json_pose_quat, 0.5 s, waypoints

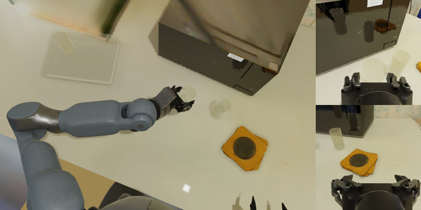R 290 -339 147, 77 21 -61, 25 -97 -1, 103. L 513 83 162, 66 -32 -68, -44 -90 0, 62. Camera 171 44 1119, 25 13 -96, 46 -89 0
{"right": {"position": [0.290, -0.339, 0.147], "rotation": [0.060, -0.889, -0.112, -0.439], "gripper": 0.103}, "left": {"position": [0.513, 0.083, 0.162], "rotation": [0.089, 0.893, -0.205, 0.390], "gripper": 0.062}}

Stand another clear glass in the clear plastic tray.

{"left": {"position": [0.513, 0.272, 0.171], "rotation": [0.020, 0.913, -0.049, 0.405], "gripper": 0.050}}
